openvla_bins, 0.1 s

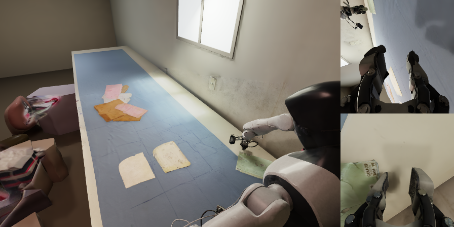R 609 284 1477, 9 67 74, 34 -72 61, 36. L 288 553 998, 51 -3 86, -26 95 19, 33. Camera 1077, 0 -83 -55

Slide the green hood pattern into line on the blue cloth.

128 129 129 128 128 128 75 128 128 128 128 128 128 71
